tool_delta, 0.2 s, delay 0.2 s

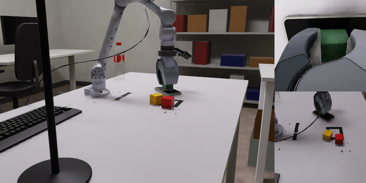R 145 257 1247, 0 100 0, 38 0 -93, 43. Camera 304, 0 23 97, 100 1 0

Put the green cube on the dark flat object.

R499500504500500500457
